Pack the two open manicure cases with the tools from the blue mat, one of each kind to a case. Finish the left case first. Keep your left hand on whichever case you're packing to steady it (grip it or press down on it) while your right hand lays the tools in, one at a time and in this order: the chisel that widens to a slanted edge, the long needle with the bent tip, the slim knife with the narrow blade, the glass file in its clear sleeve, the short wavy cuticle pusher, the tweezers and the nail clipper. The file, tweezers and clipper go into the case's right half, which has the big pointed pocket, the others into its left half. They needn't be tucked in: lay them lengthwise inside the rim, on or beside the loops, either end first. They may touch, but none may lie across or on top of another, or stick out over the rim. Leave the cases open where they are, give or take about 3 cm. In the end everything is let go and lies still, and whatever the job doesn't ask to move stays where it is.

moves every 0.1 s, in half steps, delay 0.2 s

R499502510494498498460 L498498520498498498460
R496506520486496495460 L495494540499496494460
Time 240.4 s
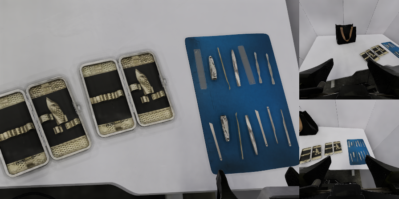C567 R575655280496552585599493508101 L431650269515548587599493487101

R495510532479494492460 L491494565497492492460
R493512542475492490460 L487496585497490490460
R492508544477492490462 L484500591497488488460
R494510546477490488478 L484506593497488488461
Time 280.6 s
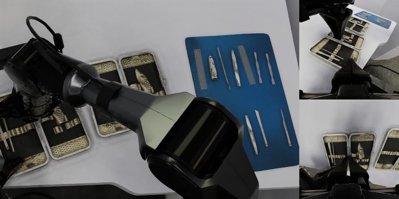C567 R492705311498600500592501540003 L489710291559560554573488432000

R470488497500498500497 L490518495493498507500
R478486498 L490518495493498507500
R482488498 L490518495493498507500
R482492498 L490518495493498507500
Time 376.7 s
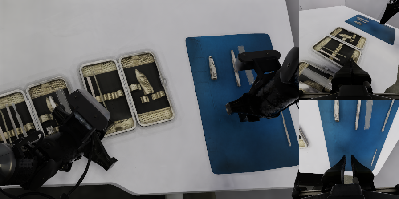C567 R597703318501600499598500522016 L528711312561561550570488429000

R576502498502504500500 L494514496
R564504497 L494512496
R552504498 L494512496
R544504502502504502500 L492514495
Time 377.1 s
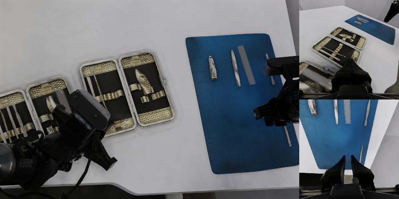C567 R611703317501600500598499521016 L528711312561561550570488429000

R536502503 L492514495
R530500504 L492512495
R524500504 L492512495
R520502504 L492512497
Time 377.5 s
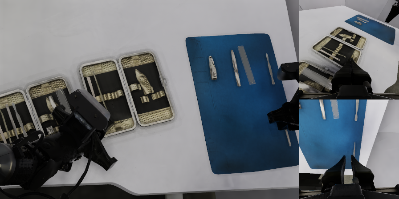C567 R617705316501600499598499520016 L528711312561561550570488429000

R516504503 L492514495
R516506505 L494514496
R515506507 L494512496
R513502509 L492512495
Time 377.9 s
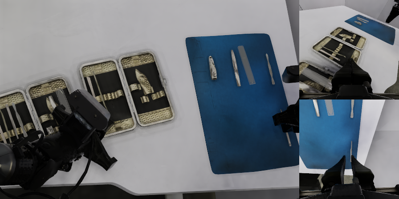C567 R620706315500600499598500520016 L528711312561561550570488429000

R509498509 L492514495
R505496508 L492514495
R503496508 L494512496
R503496508 L492512495
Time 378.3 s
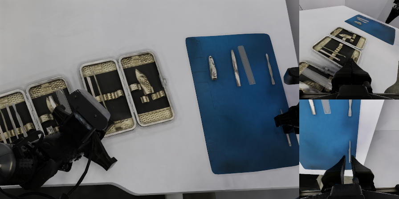C567 R621707315500600499598500520016 L528711312561561550570488429000

R503496506 L492514495
R504498504 L492514497
L492512495
L492512495
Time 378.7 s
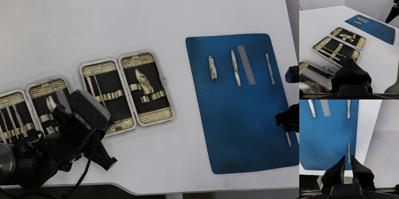C567 R622707316500600500598500519016 L528711312561561550570488429000

L494514496
L494514496
L492512495
L492512495
R502514500 L492514495
R504528498500502500500 L494514496
R502536498 L492512495
R498540496 L492512497
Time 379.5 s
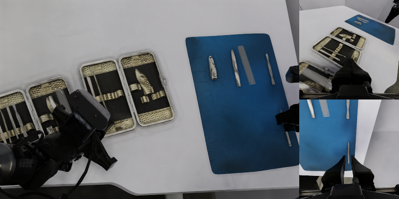C567 R622708317500600501598500519016 L528711312561561550570488429000

R495530494 L492512497
R495518494 L494514496
R495508494 L494514496
R495508494 L494512496
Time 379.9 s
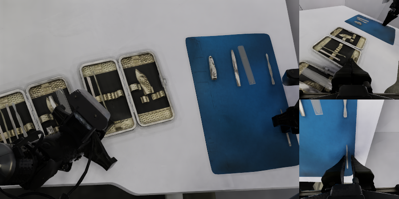C567 R623712317500600501598499518016 L528711312561561550570488429000

R495508494 L494512496
R495508494 L494512496
R495508494 L492512495
R495508494 L492512495
R495508494498500502484 L492514495
R495508494498500502484 L494514496
R500508496500500500495 L492512495
R502508496 L492512495
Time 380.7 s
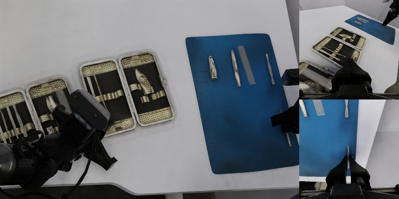C567 R622712317499600501598501518005 L528711312561561550570488429000

R502494496 L492512495
R502480496 L492512497
R494466496 L492514495
R486452497 L494514496
R460446503 L494514496
R433450504498496500497 L492512495
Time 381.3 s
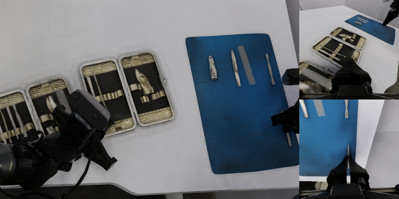C567 R622711317500600502599500517003 L528711312561561550570488429000

R421456507498494500497 L492512495
R413468505496494500497 L492514495
R411478505496494500497 L494512496
R411484505 L494512496
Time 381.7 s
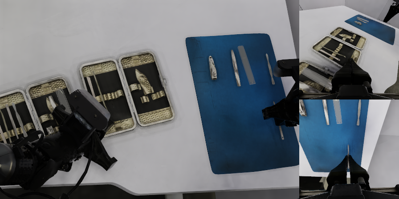C567 R613705319500600503598500519003 L528711312561561550570488429000

R411486507498496500497 L492514495
R411486509 L492512495
R413488509500496500497 L492512495
R413488509 L492514495
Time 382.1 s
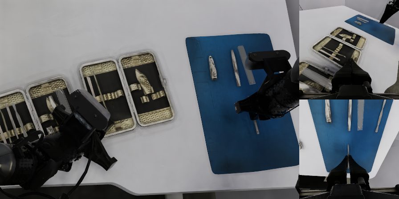C567 R598704320499600501598501521003 L528711312561561550570488429000

R413486509500494500497 L492512497
R413486509 L492512497
R413486511500494498497 L492514495
R413486511 L495514494
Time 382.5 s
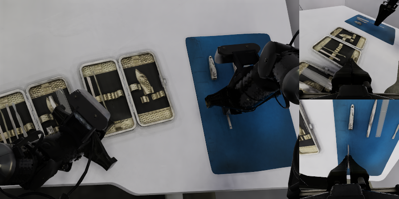C567 R584704322498600500597501523003 L528711312561561550570488429000

R413486511 L494512496
R413486513502496498497 L494512496
R413486513 L492512495
R415488513500494500497 L492512495
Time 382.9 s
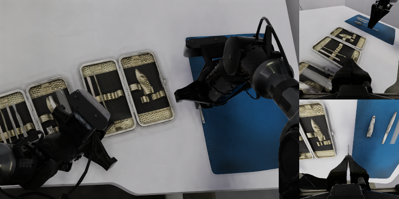C567 R569704323499600501597501525003 L528711312561561550570488429000

R415488513 L492512495
R413488513 L492514495
R413486511498496498497 L494514496
R411488511 L494512496
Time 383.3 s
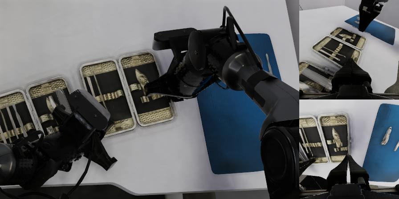C567 R555704326498600501596501528003 L528711312561561550570488429000

R415490509498496498497 L492512495
R421490509500496498497 L492514497
R443490507 L492514495
R453492506 L494512496
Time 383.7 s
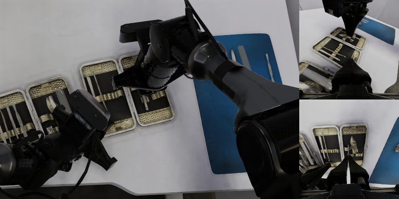C567 R541704328499600501596501529003 L528711312561561550570488429000

R459492505500496498497 L494512496
R461492505 L492514495
R468492503 L492514495
R474490502 L492512495
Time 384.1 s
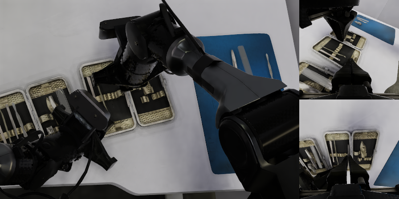C567 R533705329498600501595501530003 L528711312561561550570488429000

R480490502 L494512496
R484492503 L494514496
R484494503 L492514495
R484496501 L492512497
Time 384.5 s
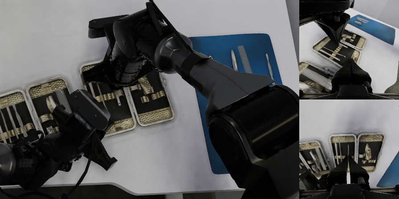C567 R529706329498600501595501531003 L528711312561561550570488429000

R484494503500496498497 L492512497
R488492503 L492514495
R492488503 L494514496
R494486503 L494514496
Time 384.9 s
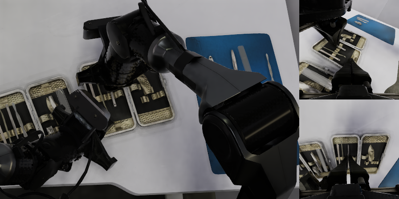C567 R527708329499600500595501531003 L528711312561561550570488429000

R494484503 L494512496
R496486504 L494512496
R496486502 L494512496
R498488500 L492514495
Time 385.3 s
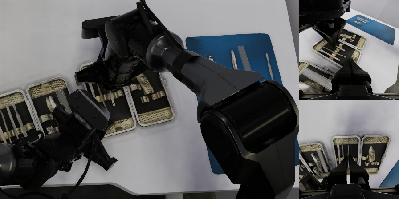C567 R527708329499600500595501531003 L528711312561561550570488429000

R498490500 L492512495
R500492500 L494512496
R500492502 L494514496
R500496502 L492512495
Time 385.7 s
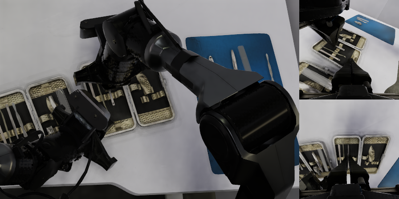C567 R526707329500600500595500532003 L528711312561561550570488429000

L492512495
L492514495
L492514495
R500510502 L492514495
R500522502 L492512495
R500524502 L492512495
R500526500 L492514495
R502522496 L492514495
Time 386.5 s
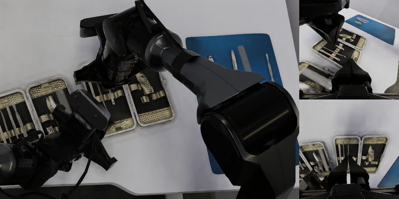C567 R526707330500600500595500532003 L528711312561561550570488429000

R502518496 L494512496
R504516494 L494512496
R504514494 L492514495
R502514496498500500514 L492514495
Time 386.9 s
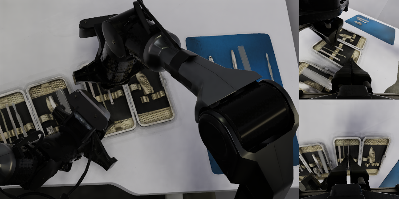C567 R526708330499600501595500532003 L528711312561561550570488429000

R502516496498500500508 L492512497
R502512496 L492512495
R502508496 L494512496
R502496498 L494514496
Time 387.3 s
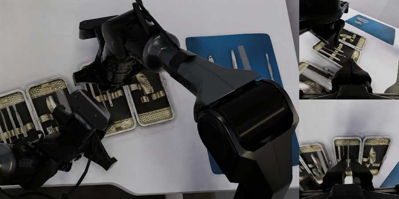C567 R526709330499600501595500532012 L528711312561561550570488429000

R502486498 L492514495
R506474499 L492512495
R512464503 L492512495
R537460511500500500512 L492514495
R561460519502502500512 L492512495
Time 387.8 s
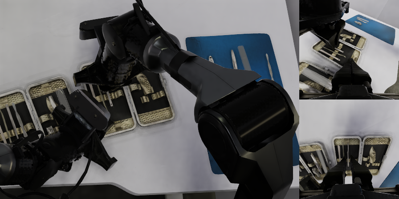C567 R526708329500600500595500532011 L528711312561561550570488429000

R576462524502502500507 L492514495
R584474523 L494514496
R589486519498502500500 L494512496
R591494520 L492512495
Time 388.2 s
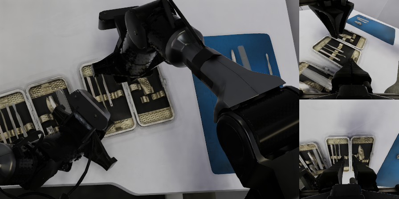C567 R535703333499600502595500531023 L528711312561561550570488429000

R589494519 L492514495
R587494519 L492514497
R587494519500502500500 L492512495
R587494519 L492512495
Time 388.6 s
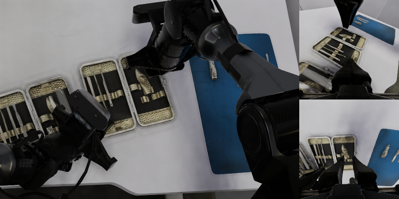C567 R550702337500600502595500530023 L528711312561561550570488429000

R585494521 L494514496
R584492523 L492512495
R584492527500502500500 L492512495
R584494525 L492514495
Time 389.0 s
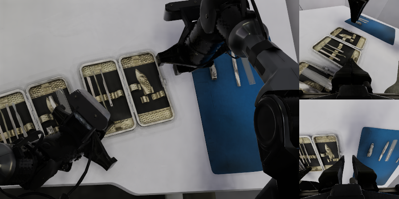C567 R564702341500600502596499529023 L528711312561561550570488429000

R584496523 L492514495
R584498523 L492514495
R584500525498502502500 L492514495
R582500523 L492512495
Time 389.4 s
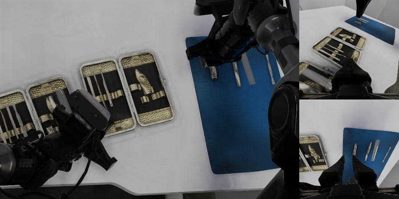C567 R578701345501600502596499527023 L528711312561561550570488429000

R555498515 L494512496
R547502512 L492514495
R543504514500502502500 L492514495
R545506514 L492514495
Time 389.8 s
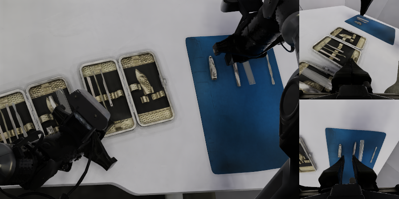C567 R591702348501600502596499526023 L528711312561561550570488429000

R541504511 L494512496
R533502509 L492512495
R525502508 L492514497
R519500508 L492514497
